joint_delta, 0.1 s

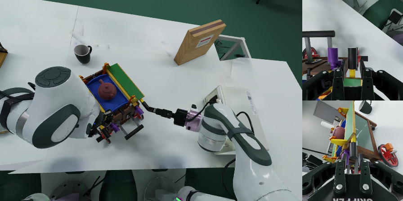R joints -13 -27 23 -159 105 116 -64, 417 -123 216, 34 90 -28, 30 -39 -87, 32. L joints -34 -25 -6 -137 -19 114 114, 312 83 230, -9 -23 -97, -61 78 -12, 32. Camera 150 11 868, 43 -18 -89, -2 -98 19

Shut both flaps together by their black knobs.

R501519510511512509488501 L496498494479494530499499
